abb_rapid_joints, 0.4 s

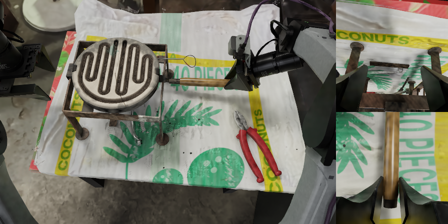R joints -10 133 107 -65 -54 -94, 457 -187 65, 12 80 -58, 99 -12 3, 24. L joints 17 130 122 -83 3 -77, 423 312 114, -1 -6 -100, 100 6 -1, 87. Camera 73 8 646, 44 -3 -90, -2 -100 2
T_ROB_R: MoveAbsJ [-9.6,133.3,106.6,-64.9,-54.1,-94.2], vmax, fine, tool0;
T_ROB_R: g_MoveTo 24.4;
T_ROB_L: MoveAbsJ [17.0,130.5,122.0,-82.8,3.0,-76.5], vmax, fine, tool0;
T_ROB_L: g_MoveTo 87.0;

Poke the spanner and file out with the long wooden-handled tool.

T_ROB_R: MoveAbsJ [-6.7,139.6,110.7,-61.7,-58.4,-90.6], vmax, fine, tool0;
T_ROB_R: g_MoveTo 22.0;
